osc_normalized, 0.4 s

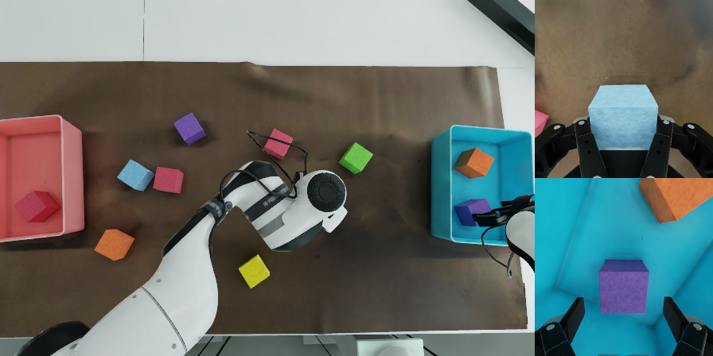R 475 -613 98, 0 0 -100, 37 -93 1, 88. L 506 -96 58, 1 0 -100, -100 -5 -1, 62. Camera 461 16 899, 13 -3 -99, 0 -100 3

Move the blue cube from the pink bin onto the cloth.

[-0.007, -0.004, -0.114, 0.001, 0.004, -0.001, -1.00, -0.001, 0.003, -0.053, 0.000, 0.000, 0.000, 0.50]
